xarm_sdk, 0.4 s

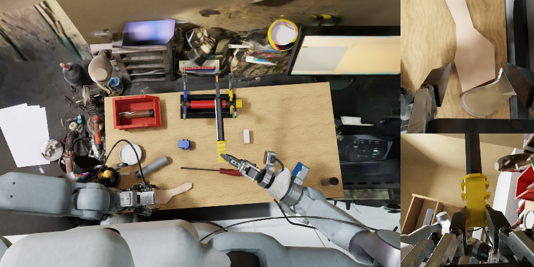R 245 -235 389, 53 84 13, 26 -1 -97, 23. L 136 -14 172, -2 -52 -85, -100 0 2, 65. Camera 145 -157 1460, 16 -1 -99, -7 -100 0
right.set_servo_cartesian([245.2, -235.3, 388.7, -82.1, -12.7, -33.8])
right.set_gripper_position(193)
left.set_servo_cartesian([135.9, -14.2, 172.4, 178.6, -31.4, -89.3])
left.set_gripper_position(548)

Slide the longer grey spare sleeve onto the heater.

right.set_servo_cartesian([245.2, -235.4, 389.0, -82.1, -12.7, -33.8])
right.set_gripper_position(0)
left.set_servo_cartesian([162.6, -66.6, 218.2, 178.8, -31.7, -89.3])
left.set_gripper_position(553)
